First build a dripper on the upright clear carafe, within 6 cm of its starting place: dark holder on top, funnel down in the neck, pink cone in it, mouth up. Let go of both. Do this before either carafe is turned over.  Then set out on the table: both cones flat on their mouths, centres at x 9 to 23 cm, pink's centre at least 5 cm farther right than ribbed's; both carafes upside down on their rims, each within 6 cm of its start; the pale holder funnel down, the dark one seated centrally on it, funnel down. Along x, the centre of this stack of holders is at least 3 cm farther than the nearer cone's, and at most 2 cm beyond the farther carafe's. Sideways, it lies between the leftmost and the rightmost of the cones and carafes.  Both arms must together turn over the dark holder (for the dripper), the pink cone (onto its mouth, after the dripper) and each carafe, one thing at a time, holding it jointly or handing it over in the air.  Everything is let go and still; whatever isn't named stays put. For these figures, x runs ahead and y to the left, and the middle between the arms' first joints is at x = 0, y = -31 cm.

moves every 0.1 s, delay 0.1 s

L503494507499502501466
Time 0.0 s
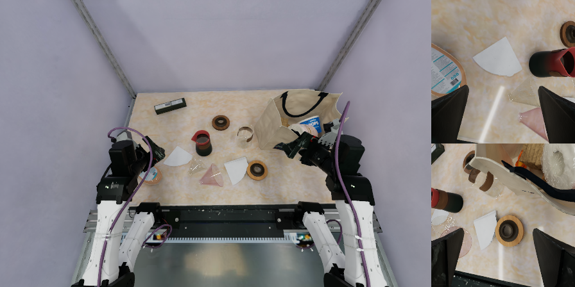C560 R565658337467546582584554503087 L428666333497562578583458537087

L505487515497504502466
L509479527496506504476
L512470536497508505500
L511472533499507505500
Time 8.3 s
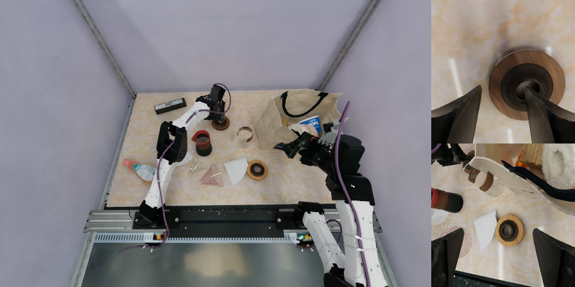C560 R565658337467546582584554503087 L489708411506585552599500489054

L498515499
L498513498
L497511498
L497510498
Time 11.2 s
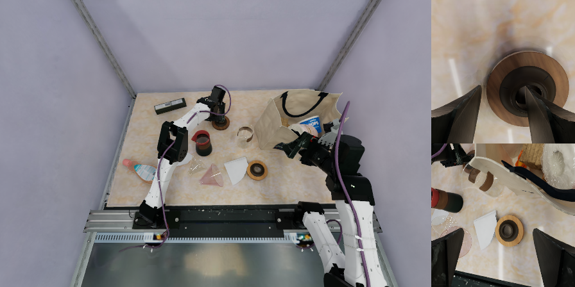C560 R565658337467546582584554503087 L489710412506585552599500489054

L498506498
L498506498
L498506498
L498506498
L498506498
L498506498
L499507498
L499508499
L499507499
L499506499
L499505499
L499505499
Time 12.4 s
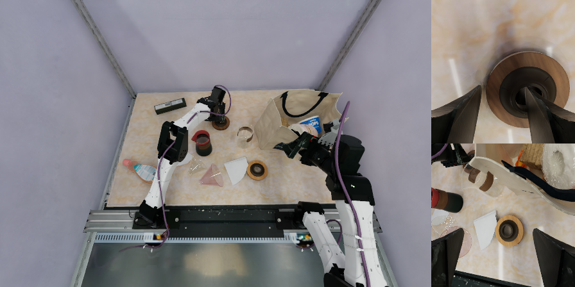C560 R565658337467546582584554503087 L489711412506585552599500489054

L499505499
L499505499
L499505499
L498505499
L499505499
L499505499
L499505499
L499505499
L499505499
L500505498
L500505498
L499505498
L498505498
L498505498
L499505497
L499505497
L499505497
L499505497
L499505497
L499505497
L498505498
L498505496
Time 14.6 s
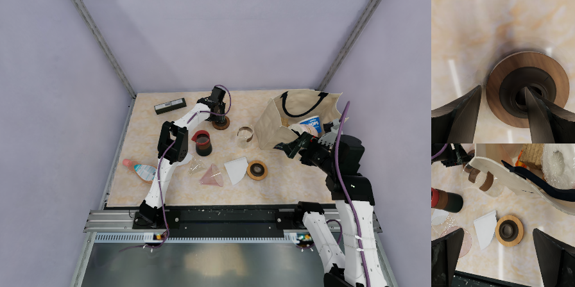C560 R565658337467547582584554503087 L489711412506585552599500489054

L497504495498500502500
L498504495497500502500
L496504494497500502500
L496504495497500502500
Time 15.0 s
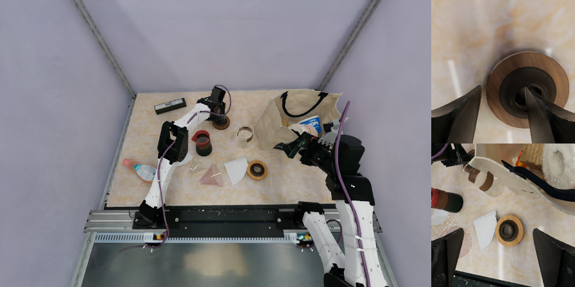C560 R565658337467547582584554503087 L490711412506585553599499489054

L496504495497500502500
L496504494497500502500
L496504494497500502500
L496505494497500502500
L496505494497500502500
L497505494497500502500
L497505494497500502500
L496505494497500502500
L496504495497500502500
L496505494497500502500
L496505494497500502500
L496504494497500502500
L496504494497500502500
L496505494497500502500
L497504494497500502500
L496504494497500502500
L496505494497500502500
L496505495497500502500
L497504494497500502500
L497504494497500502500
L496504494497500502500
L496504495497500502500
L496504495497500502460
L496504494497500502460
L496504494497500502460
L496505494497500502460
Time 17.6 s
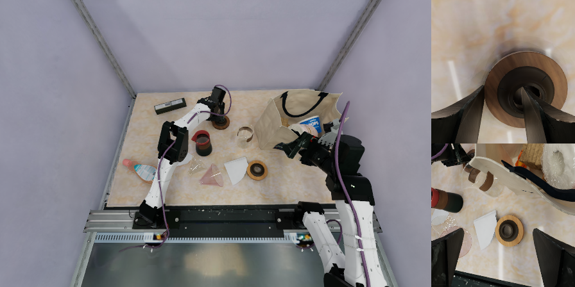C560 R565658337467547582584554503087 L490711412507585553599499489045

L496504494497500502460
L496505494497500502490
L496505494497500502490
L496505494497500502490
L496504494497500502490
L497504494497500502490
L497504494497500502490
L496504494497500502490
L496504494497500502490
L496505494497500502490
L496504494497500502490
L496504494497500502490
L496504494497500502490
L497504494497500502490
L497504494497500502490
L496504494497500502490
L496504494497500502490
L496504494497500502490
L496504494497500502490
L496504494497500502490
L496504494497500502490
L497504494497500502490
L497504494497500502490
L497504494497500502490
L497504495497500502490
L496504495497500502490
R498497503500499501464 L496498496
R497494505500499503464 L497492496
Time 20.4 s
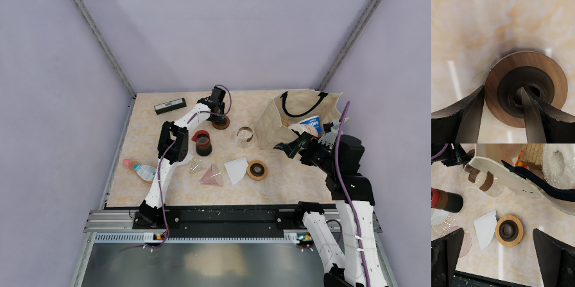C560 R565658337467547582584554503082 L490711412507585553599499489045

R494489510499497505475 L497483496
R491482513500496507500 L499474498
R489474517501495509500 L505465503502499497490
R488468519503495510500 L511455508506498492490
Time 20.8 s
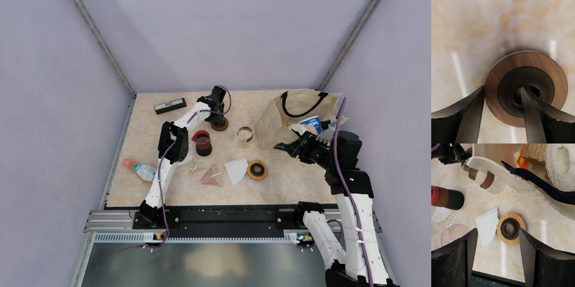C560 R564659339464550579583556502052 L488710409503588547599503489045

R488465520504495510500 L522450516511496485490
R488464521505495511500 L532446523515493478490
R488464521505495511500 L541441527518492471490
R491470516505496508500 L539441527518494473490
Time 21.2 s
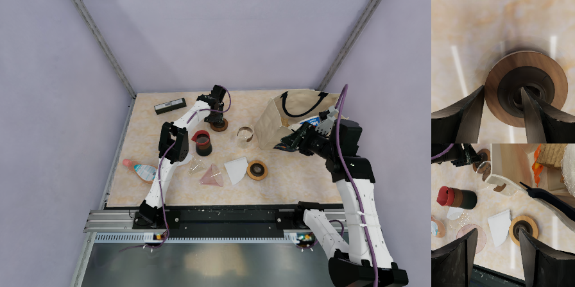C560 R560654344456549575577563504052 L488709407502590544600501492045

R492469516505496508500 L545435528520494469490
R495473511506497506500 L538433525519496474490
R496476509505498505500 L534432524519497477490
R498481505505499503500 L528432523518498481490
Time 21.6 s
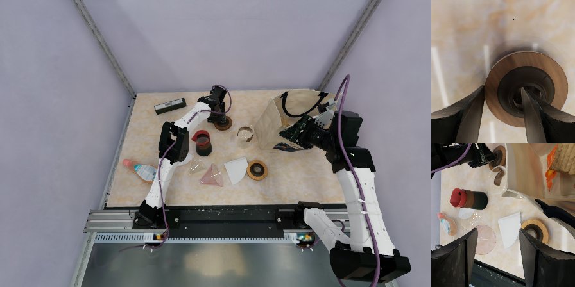C560 R558650348450547573573568506052 L493710409511587547599488499045

R499482503505500502500 L524433522518499483490
R497478509505498505500 L532428522519498477490
R497479509505498504500 L531428521518498478490
R497479509505499504500 L530428522518499479490
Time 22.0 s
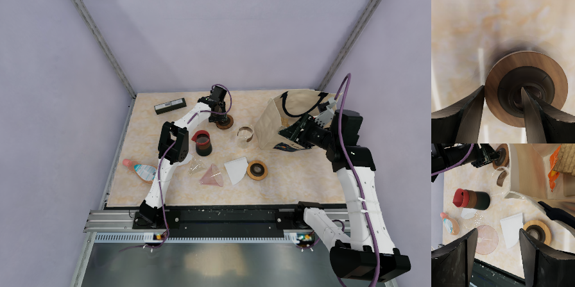C560 R557649348449546573572569506052 L495710409513586549599485501045

R499482506505500503500 L527429522518500481490
R499482503505500502500 L524430521518500483490
R499482503505500502500 L522431520517500484490
R499482503506499501500 L521432519517500485490
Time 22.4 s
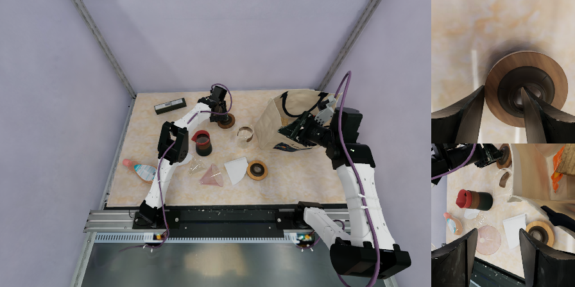C560 R557649349448546572571570506052 L497709410516585550598480502045

R499483503505499501500 L521433519517501485490
R499483503505499501500 L521433519517501485490
R499483503505500502500 L521433519516501485490
R499485503505500502500 L521433519516501486490
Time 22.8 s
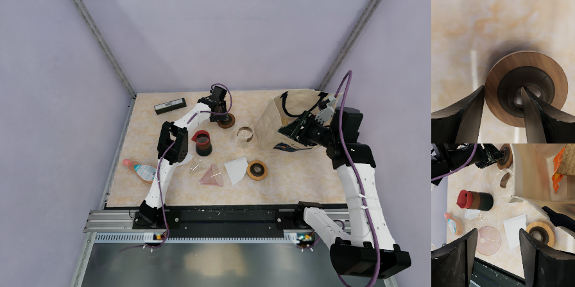C560 R557648350448545573571571506052 L497709410516585551598480502045

R499485503505500501500 L521433519516501486490
R499485503505499501500 L520433519516500486490
R500486503505499501500 L520433519516500486490
R500500500500500500500 L500500500500500500490
hold
L501498501
L505492506503500497490
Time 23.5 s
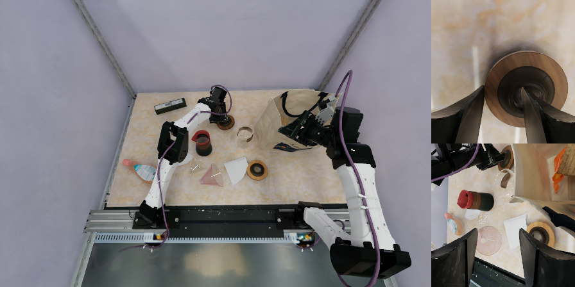C560 R557648350448545573570571506052 L496710408515586548598482503045

L506489508504500497490
L506489508504500497490
L508474512508500495490
L510460516511500493490
L511449519513500492490
L512439521516500490490
L513434523517500490490
L514429524518500489490
L514429524518500489490
L514429524518500489490
L514429524518500489490
L514429524518500489490
L513432522517500490490
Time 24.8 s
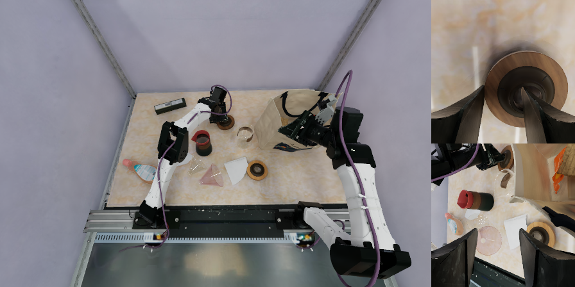C560 R557648350448545573570571506052 L496709409515586549598481502045

L511439519516500490490
L509455515512500492490
L506473510508500495490
L505484507506500496490
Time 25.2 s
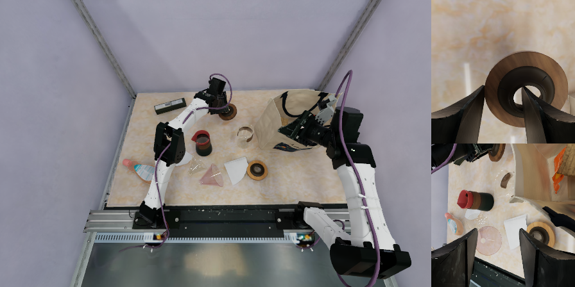C560 R557648350448545573570571506052 L499693413521577560597474500045

L505484506505500496490
L505479506506500496490
L504474506507500495490
L504468506508500494490
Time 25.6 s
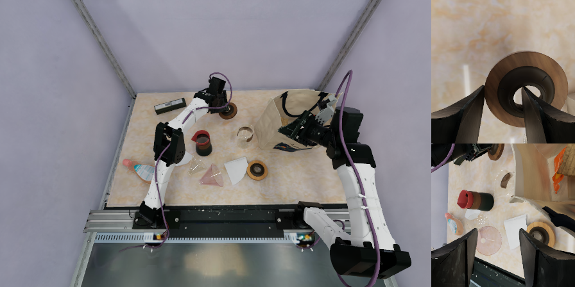C560 R557648350448545573570571506052 L499692414521577560596473499045

L504461506510500494490
L504459506510500493490
L504463505510500494490
L503468504508500495490
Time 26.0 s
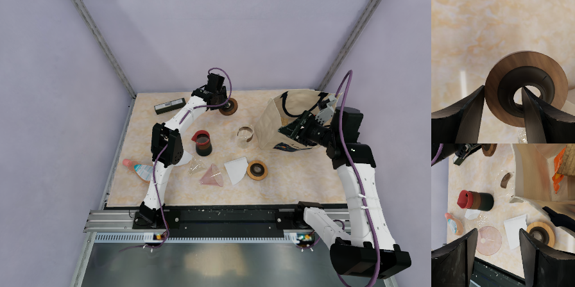C560 R557648350448545573570571506052 L499683415524572565595470498045

L504480503506500496490
L503489503504500497490
L502494503503500497490
L502495503503500498490
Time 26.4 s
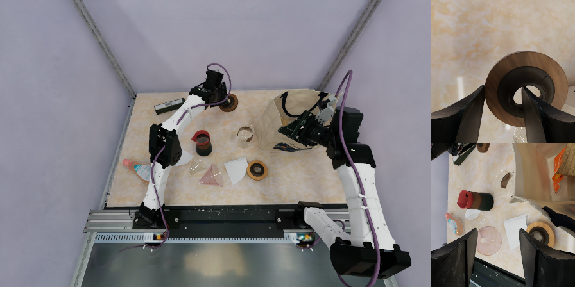C560 R557648350448545573570571506052 L500678415525569568595469497045

L503495503503500498490
L503495503503500498490
L503495503503500497490
L502495503503500498490
L502495503503500498490
L503495503503500498490
L503495503503500498490
L503495503503500498490
L502495503503500498490
L502495503503500498490
L502496503503500498490
L501497502
L501497501
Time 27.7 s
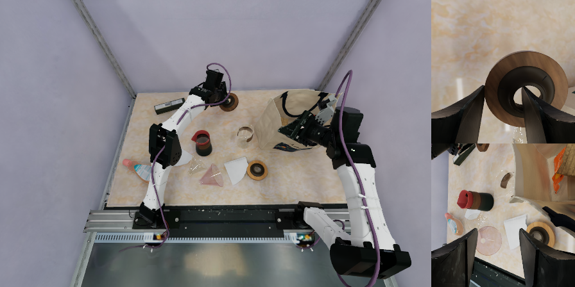C560 R557648350448545573570571506052 L500677416526568568595468496045

L501497501
L501496501
L501496501
L501496501
L501497501
L501497501
L501497501
L501497501
R499498502500500502500 L506494501502500495490
R498496503499499503500 L510491502503499491490
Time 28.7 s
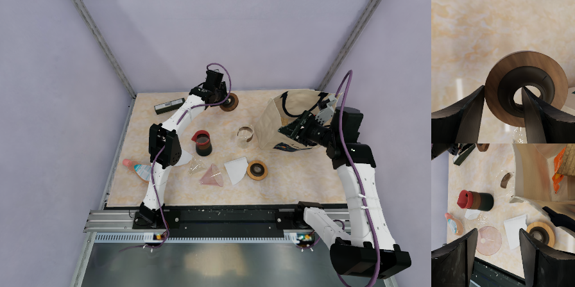C560 R557648350448545573570571506052 L500677416526568569595468496045

R496493506499499506500 L518486503504499485490
R494489508499498508500 L524481503505499480490
R492482509499498510500 L531476502506500475490
R491476511500497511500 L536472501506500471490
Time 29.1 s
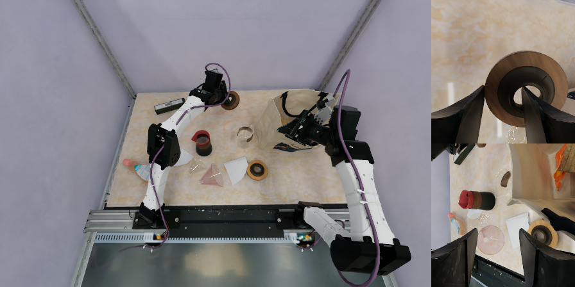C560 R556649351447546571568574503052 L502676417530563571592460497045

R491474512501497512500 L538468499506501469490
R491474512500496513500 L539464497506502468490
R492475513500496513500 L537462494506504467490
R492473514500495513500 L536460492506505467490
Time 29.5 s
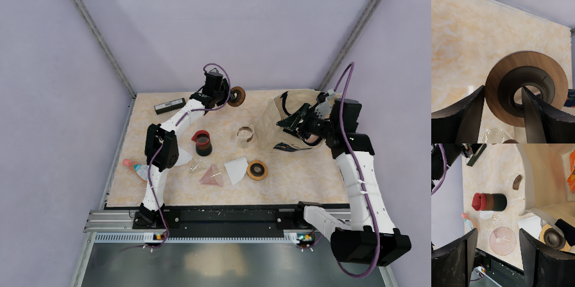C560 R554645355442543569560580501052 L510671417542552575580440497045

R494471517502495511500 L534458489506506467490
R496470519503495510500 L533456487505507467490
R496468520505494507500 L531455483505508467490
R495468520507493506500 L529453481505509467490
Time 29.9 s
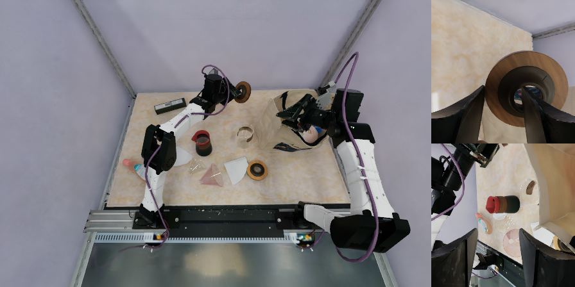C560 R553639361437538567552585501052 L518664415555536575562422493045

R491468516506492506500 L526453477504511467490
R487469513506490508500 L524452474504512468490
R484470509504490509500 L521453470504513468490
R481472506503489509500 L519453467504514469490
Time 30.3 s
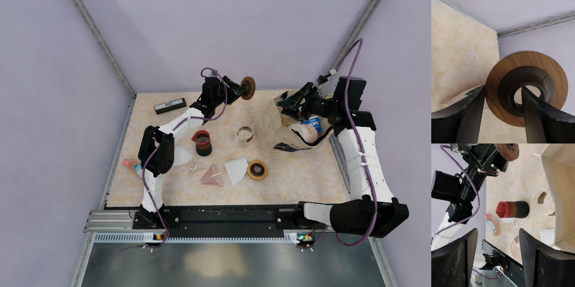C560 R551632367432533565548588506052 L525655410566519573539409489045

R479473503502488510500 L516453462503516470490
R477474501501488510500 L514453460503517470490
R475476500501487510500 L510454456503518471490
R475477500500487510500 L507455453503519472490
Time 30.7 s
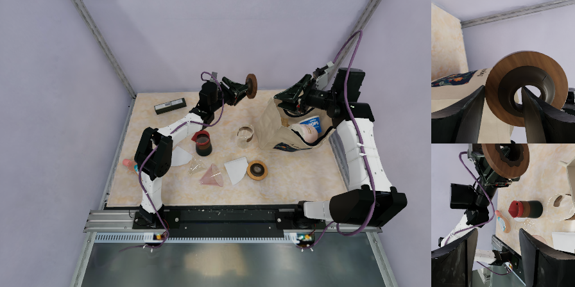C560 R547626370425527560540591509052 L529645402575500566513402485045

R472479501500488509500 L504460449503520473490
R471481501500488509500 L502463449503520475490
R476484499501491507500 L501471459503517480490
R478487498501492505500 L500480462503516483490
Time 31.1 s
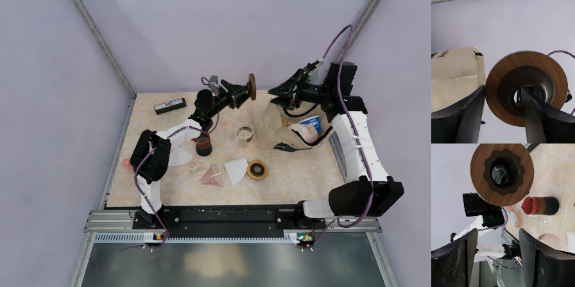C560 R540623371418522553532594510052 L531636390581482556489402484045

R480489498502494504500 L498488465503515486490
R480490499502495504500 L497496466502514488490
R482492499502495503500 L499498470502513490490
R487494500502497502500 L500500475502511492490
